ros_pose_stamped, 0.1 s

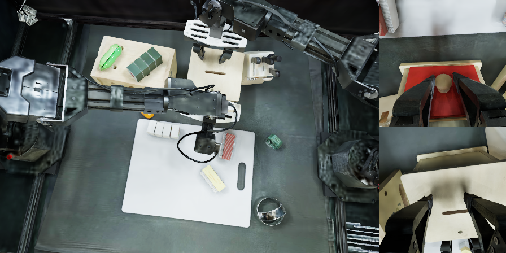R 252 -37 122, 1 0 -100, -17 -99 0, 41. L 130 -44 54, 26 -1 -97, 5 100 0, 23. Camera -104 -3 728, 25 2 -97, 8 -100 0
right_pose: {position: {x: 0.2516, y: -0.0372, z: 0.1215}, orientation: {x: 0.996, y: -0.087, z: 0.006, w: 0.001}}
right_gripper: {position: 0.0412}
left_pose: {position: {x: 0.1299, y: -0.0441, z: 0.0535}, orientation: {x: 0.026, y: 0.991, z: -0.002, w: 0.130}}
left_gripper: {position: 0.0233}

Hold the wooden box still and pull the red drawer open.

right_pose: {position: {x: 0.2505, y: -0.0381, z: 0.1133}, orientation: {x: 0.997, y: -0.082, z: 0.001, w: 0.005}}
right_gripper: {position: 0.0419}
left_pose: {position: {x: 0.1299, y: -0.0443, z: 0.0535}, orientation: {x: 0.026, y: 0.991, z: -0.002, w: 0.130}}
left_gripper: {position: 0.0088}
